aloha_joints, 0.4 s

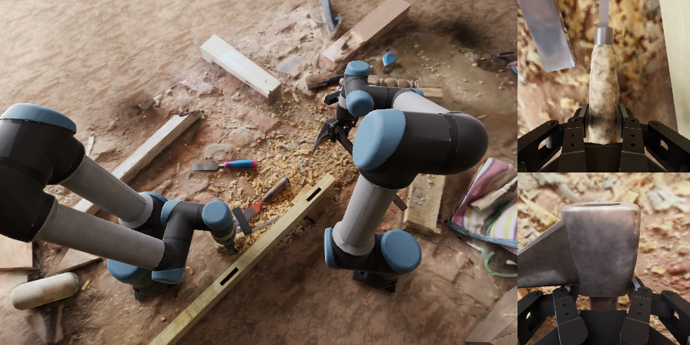R joints -257 -76 110 -112 -91 -38, 485 -319 101, -22 2 -98, 48 -87 -13, 52. L joints -207 -103 156 -143 -90 -36, 91 126 30, 0 1 -100, -89 -45 0, 32. Camera -189 1 1053, 48 1 -88, -3 -100 -2
[-3.606, -1.794, 2.717, -2.490, -1.574, -0.631, 0.37, -4.479, -1.323, 1.927, -1.958, -1.580, -0.656, 0.62]

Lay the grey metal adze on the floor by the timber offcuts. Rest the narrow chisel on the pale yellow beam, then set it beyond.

[-3.578, -1.902, 2.589, -2.250, -1.574, -0.675, 0.00, -4.676, -1.483, 2.060, -1.936, -1.619, -0.840, 0.15]
